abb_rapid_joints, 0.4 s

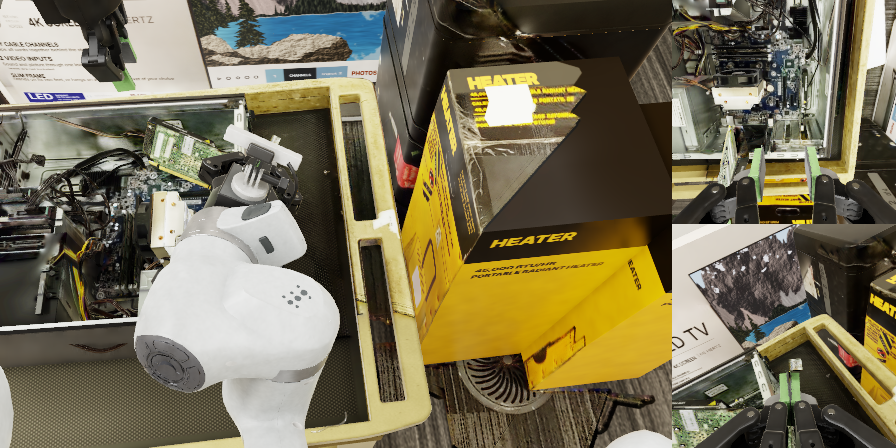R joints -49 -61 93 -130 -1 160 96, 505 82 291, 87 -25 -42, -38 -89 -26, 3. L joints 18 12 -26 -94 5 104 -96, 615 250 350, -2 0 -100, 100 -4 -2, 39. Camera 77 39 957, 43 -5 -90, -11 -99 0
T_ROB_R: MoveAbsJ [-48.8,-61.3,92.7,-130.5,-1.3,159.5,96.1], vmax, fine, tool0;
T_ROB_R: g_MoveTo 2.9;
T_ROB_L: MoveAbsJ [18.4,12.2,-26.3,-93.8,4.9,103.9,-95.7], vmax, fine, tool0;
T_ROB_L: g_MoveTo 39.0;

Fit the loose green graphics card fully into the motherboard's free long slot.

T_ROB_R: MoveAbsJ [-57.1,-77.2,94.2,-124.0,-4.9,170.1,98.0], vmax, fine, tool0;
T_ROB_R: g_MoveTo 0.2;
T_ROB_L: g_MoveTo 39.2;
